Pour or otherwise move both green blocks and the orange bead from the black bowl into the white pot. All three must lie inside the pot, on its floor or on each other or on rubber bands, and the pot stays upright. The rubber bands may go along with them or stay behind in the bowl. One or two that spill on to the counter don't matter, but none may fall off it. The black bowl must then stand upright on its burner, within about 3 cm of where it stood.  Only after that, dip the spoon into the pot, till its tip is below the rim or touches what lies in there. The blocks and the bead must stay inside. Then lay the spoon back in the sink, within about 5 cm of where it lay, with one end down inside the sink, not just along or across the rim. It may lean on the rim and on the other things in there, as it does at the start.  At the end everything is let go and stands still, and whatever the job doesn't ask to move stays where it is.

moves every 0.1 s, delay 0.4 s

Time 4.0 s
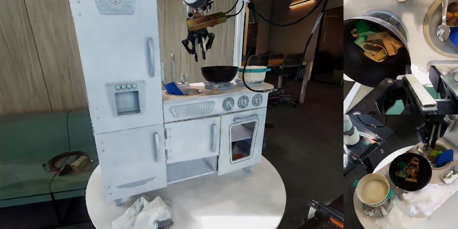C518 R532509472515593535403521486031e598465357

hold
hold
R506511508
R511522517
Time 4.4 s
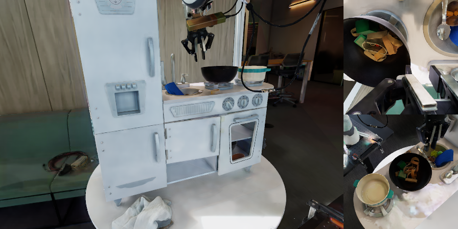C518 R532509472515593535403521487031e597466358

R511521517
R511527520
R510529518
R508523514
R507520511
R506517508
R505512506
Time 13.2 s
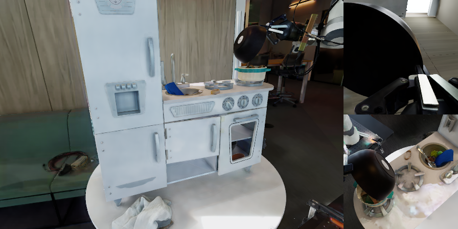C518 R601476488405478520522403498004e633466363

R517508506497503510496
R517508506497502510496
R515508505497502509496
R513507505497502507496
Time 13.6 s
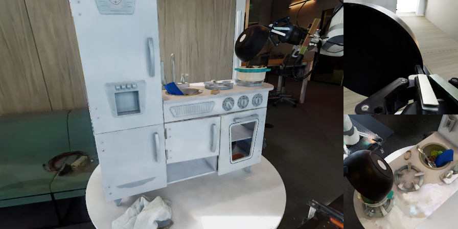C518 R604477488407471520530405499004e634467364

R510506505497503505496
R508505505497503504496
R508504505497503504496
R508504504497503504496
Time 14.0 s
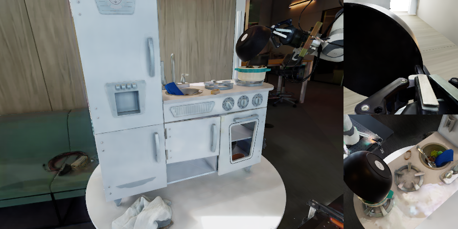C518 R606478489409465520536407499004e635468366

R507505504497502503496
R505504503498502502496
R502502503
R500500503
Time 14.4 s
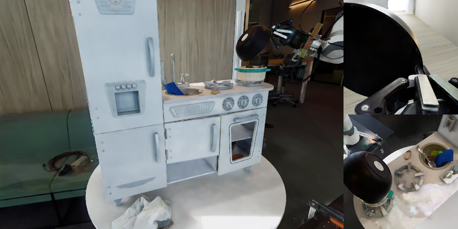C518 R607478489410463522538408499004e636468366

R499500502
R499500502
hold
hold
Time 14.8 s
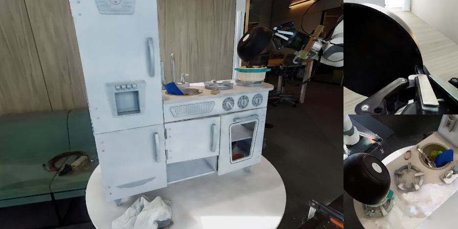C518 R609479489411461523540408500004e636468366

hold
hold
R493490500500499494496
R486482499501499489496
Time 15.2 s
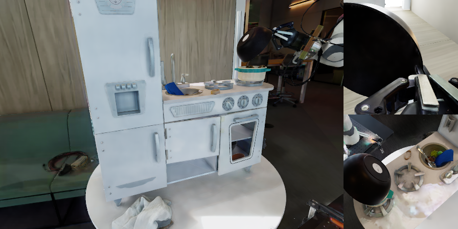C518 R608479490411461524540408500004e636468366

R473474497502499479496
R461471495502499471496
R451474492503499465496
R447480491503499461496
R445490491504500459496
R446498492504500458496
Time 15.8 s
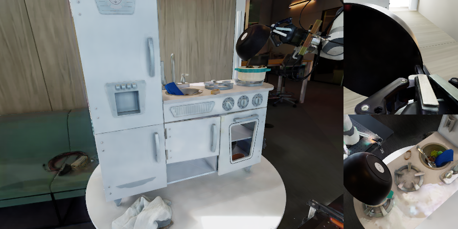C518 R603474490407473523528404499004e634466363

R447505493505500458496
R448510493505500458496
R449515494505500458496
R450519495505501458496
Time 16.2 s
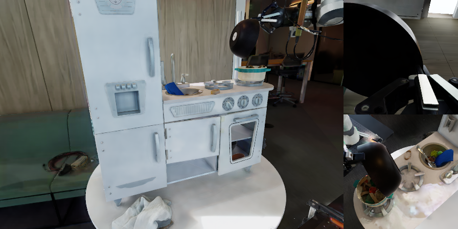C518 R586468488403510522489401495004e627462356

R452522496505501458496
R454524497506501458496
R458527497506500458496
R461530499506500459496
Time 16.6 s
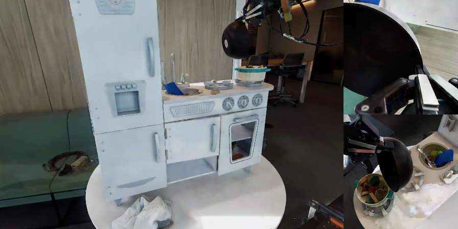C518 R568472485415548523449414491004e621460352

R466534501506500460496
R469539505506500460496
R475541508506501463496
R479542509505501465496
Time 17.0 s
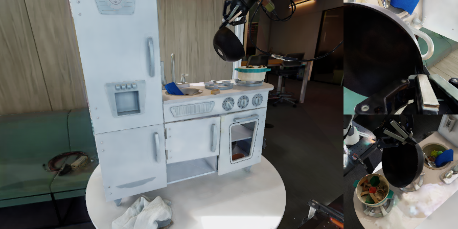C518 R554478482439575525421439488004e615459351

R486541509504500468496
R491539508503500469496
R496541507503500472496
R498544507503501474496
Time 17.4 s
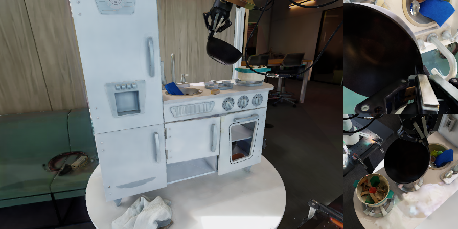C518 R541491480475592530403478486004e607462354

R501543506502501478496
R504541505502501481496
R508535504501501485496
R511529503501500488496
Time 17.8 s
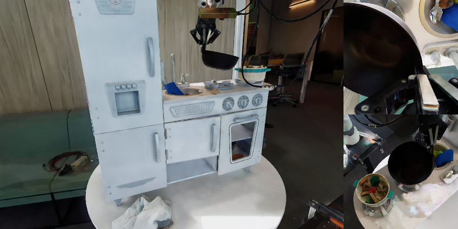C518 R535505480499594533401504485004e601465359

R512521503501500491496
R512516503502500493496
R511509504502500494496
R510505503502500495496
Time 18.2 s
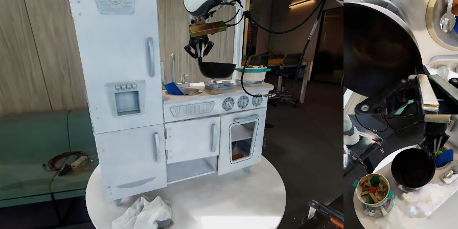C518 R533517480511594533402516486004e597468361

R510504503502500495496
R510504503502500495496
R510504502502499495496
R510504502502499495496
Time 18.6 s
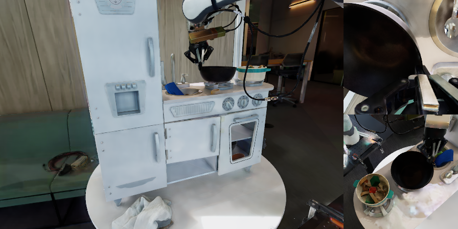C518 R534520480513594533403518486004e596468362

R509503501501499496496
R506501500501500497496
R504499499
R503498499
R502498498
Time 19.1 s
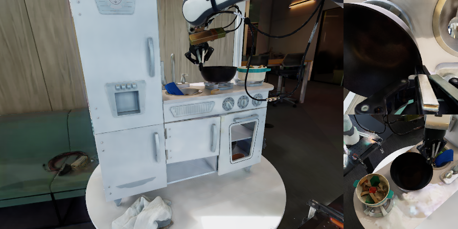C518 R535521481515593534403520486004e596468362

R501498499
R500498499
R499498500
hold
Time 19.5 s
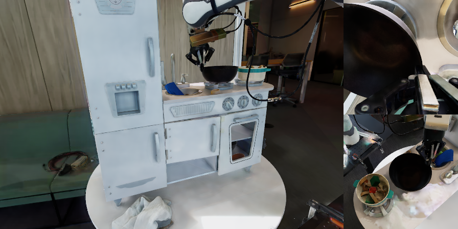C518 R536521481517592535404523486004e596468361

hold
hold
hold
R499499500500500500526
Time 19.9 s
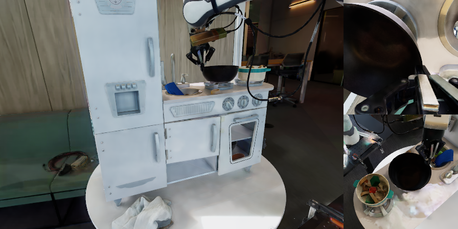C518 R536521481517592535404523486004e596468361

R499499500500500500526
R499498500500500500524
R499499499499500500514
R497489496499499501505
R496480492
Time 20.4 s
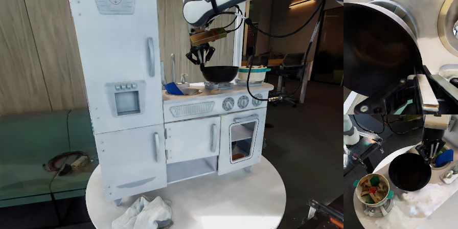C518 R536521481517592535404523486011e596468361

R493473475498495504500
R492470458497492506500
R492481438495489510506
R496493423494487512506
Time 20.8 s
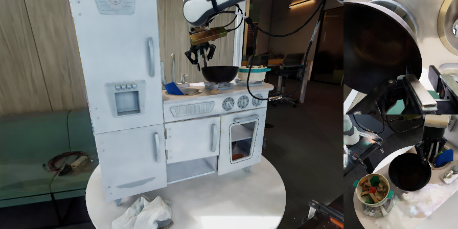C518 R536519481516592536404522486030e597467360

R499509418494486512506
R503520418495486512500
R506533431496488510500
R507541443497491508500
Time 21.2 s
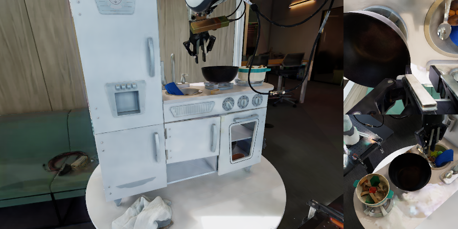C518 R532510469506593535403515479036e601462351

R507539460498493506500
R504534471498495505500
R502522482498496504500
R500511489499497503500
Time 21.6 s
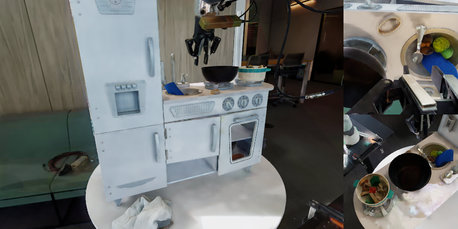C518 R531515449494595532405505468038e610456335

R498504494499498503500
R497501496499498503500
R497500497499498503500
R497501498499498502500
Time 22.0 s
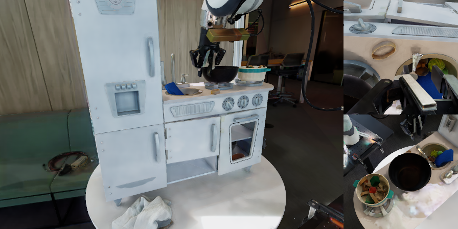C518 R532523443491595531406503465038e613455329

R498501499
hold
hold
hold
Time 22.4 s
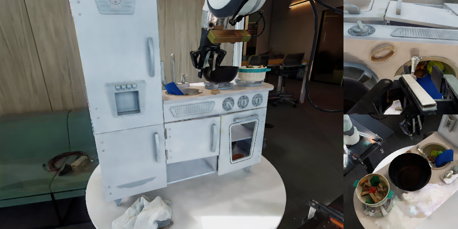C518 R532523442489595531407501464038e614455328

hold
hold
hold
R498514504
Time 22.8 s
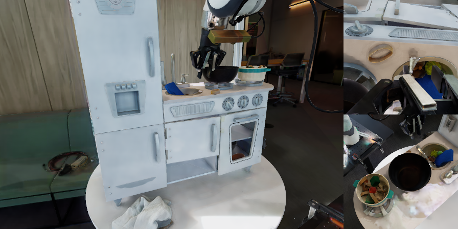C518 R532523442489595530407500463038e614455328

R497528509500501500500
R497528509
R496533512
R494534514
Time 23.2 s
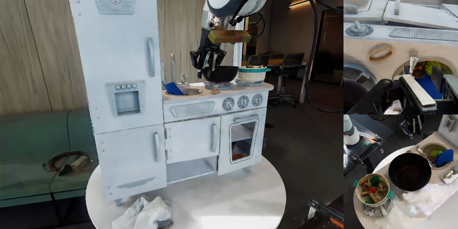C518 R532524442488595530407500463038e613455328

R494531514
R494527513
R496518510
R497511508
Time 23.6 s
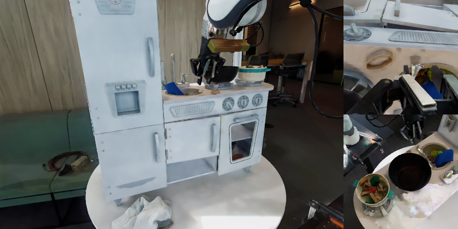C518 R532531443488595530407500463038e613455330

R498506507501501499462
R498503506501501499462
R498503505501501499466
R498503505501501498476
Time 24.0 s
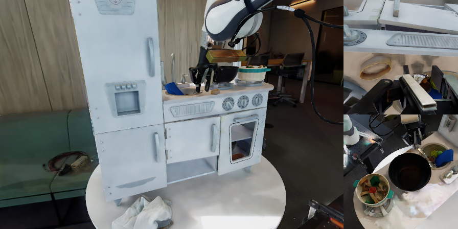C518 R530539445487595529407499463038e611455333

R498503505501501498480
R498503505501501498480
R498503504500502499480
R499503503
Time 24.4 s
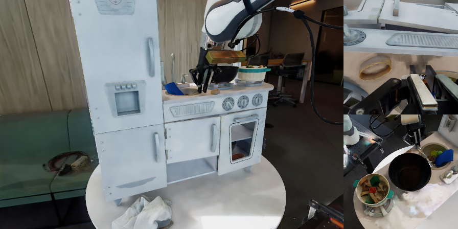C518 R530539446487595529407499463020e611455333

R499502503
R499502502
hold
R501491499
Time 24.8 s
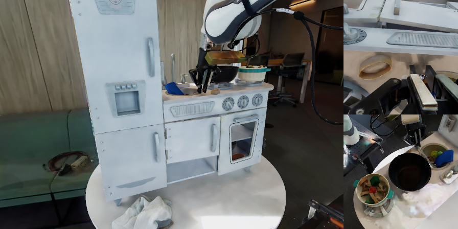C518 R530539446488594531407500464020e610455334

R502481498
R503468496
R503457494
R504452491
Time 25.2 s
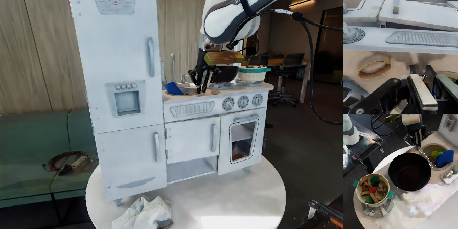C518 R530539447488594531407500464020e610456334

R505450488
R505462487
R503475488
R502487488
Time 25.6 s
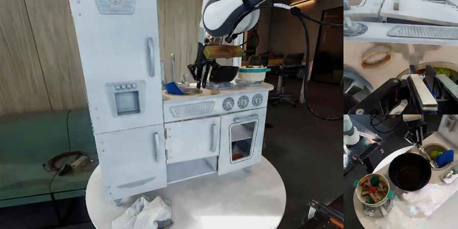C518 R530533447489595531406500465020e610455334

R501493489
R501494489
R501494489
R501493490
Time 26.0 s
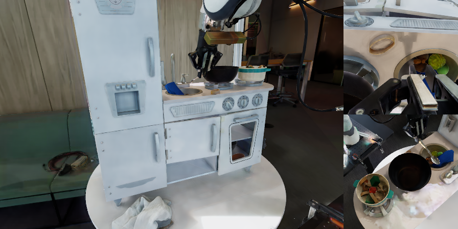C518 R531524447490594532406501466020e611455332

R501494492
R501496495
R502499498
R501502500
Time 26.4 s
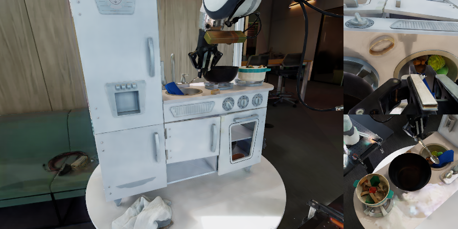C518 R531523446490595531406501466020e612455332

R501503501
R501503500
R500503500
R499502500
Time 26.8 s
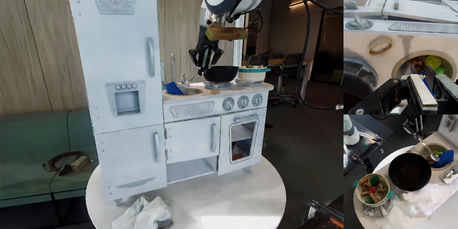C518 R531521444489595530406500465020e612455330

hold
hold
hold
hold
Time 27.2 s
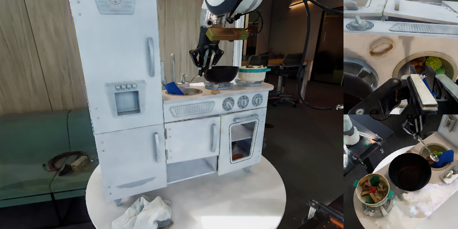C518 R531522444489595530406500465020e612455330

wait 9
R498484502498501499490
R496468503497501499490
R493443505494502498490
R489426507491503497490
R495419511489503497490
R501420516487504496490
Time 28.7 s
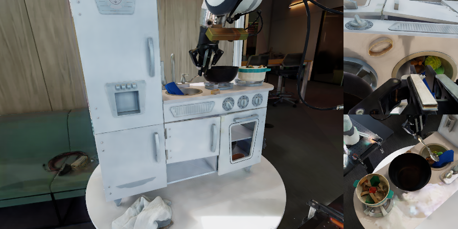C518 R531521444489595530407500465020e612455331

R526442523487504496490
R547463529487503497490
R565481532487503497490
R574489531488502497490
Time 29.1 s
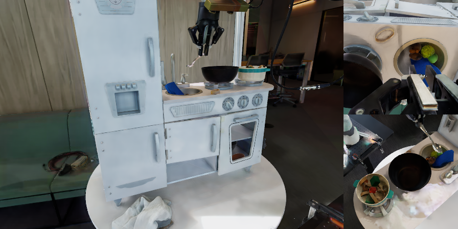C518 R532497444492597523406500467020e610456336

R577491527488502497490
R576490524489502498490
R576490523489502498490
R576490524490502498490
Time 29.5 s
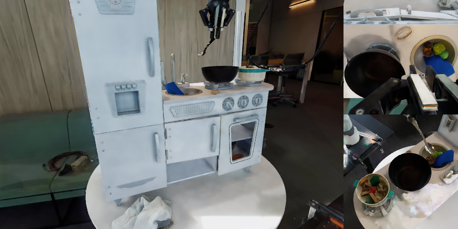C518 R546488451496599514404500471020e608458344

R576490525490502498490
R576491526490502498490
R572494526490501498490
R563496525491501498490
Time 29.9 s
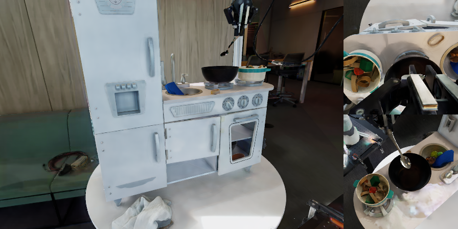C518 R571486457499600504403500474020e610460351

R545498521493501499490
R532509519496501499490
R525515518
R518524509
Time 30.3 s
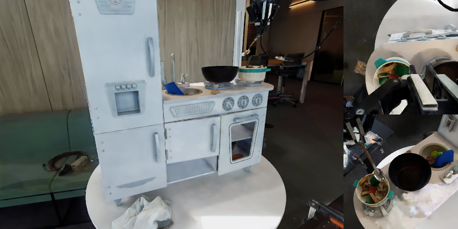C518 R595484463502600495403500477020e612465363

R513532504e507479473
R510533497
R508531491
R507520487
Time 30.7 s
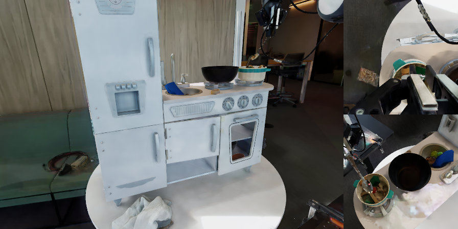C518 R605489469503599490403500477020e614473374

R507512487
R506504489
R505502490
R505502491
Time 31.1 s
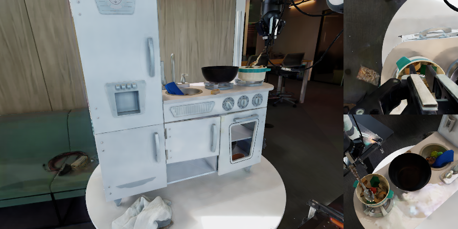C518 R606498472502600490403500478020e615469369

R504502493
R504501494
R504500496
R503500498
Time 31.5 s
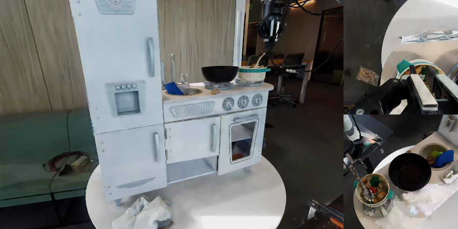C518 R607500470502600490402500478020e615467366

R503500500
R502500501
R502500501
hold
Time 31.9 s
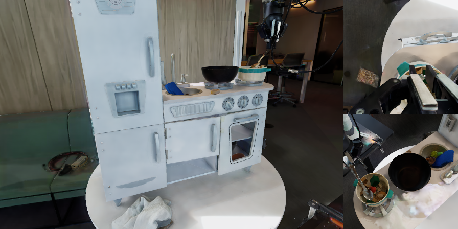C518 R607500469502599490403500478020e615466364

hold
hold
hold
hold
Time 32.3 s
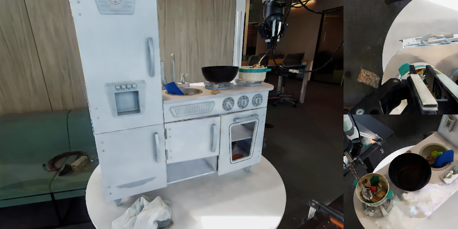C518 R608500468503599489403500477020e616466364

R499482501
R499464500
R484450496501499501490
R469443494503499501490e487534545
R449462493505499502490
R452481497504500502490
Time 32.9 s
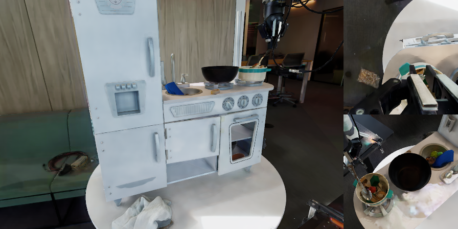C518 R608499468503599489403500478020e615466364

R440497491505500502490
R431503487506500502490
R422505480508500503490
R417505472508500503490
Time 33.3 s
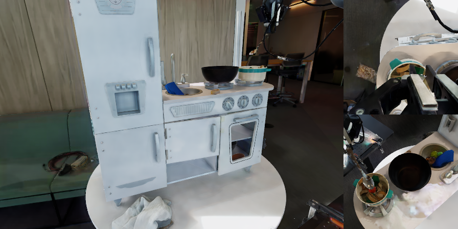C518 R600485464502600493403500475020e613468367

R418505468508500503490
R422506468508500503490
R424507471509500502490
R425509473509501502490
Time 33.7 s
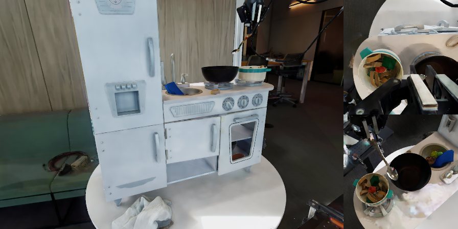C518 R576485462499600500404499471020e609464360

R425509475509501502490
R432515478509501503490
R441520482508501503490
R463534487507501503490
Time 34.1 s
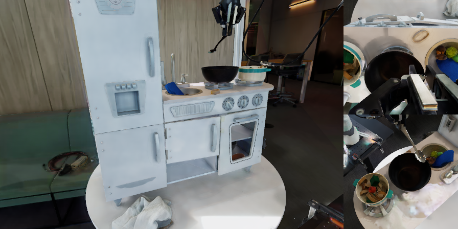C518 R550487454496600509405499468020e606461351

R481544491507501503490
R498552494506502502490
R508555493506502502490
R512555492506502502490
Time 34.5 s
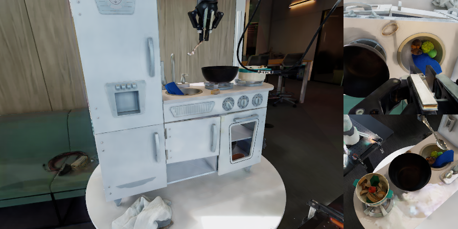C518 R528492448493598517406500465020e605459346

R515555492506502503490
R516554493506502503490
R516553494505502503490
R514546496505502502490
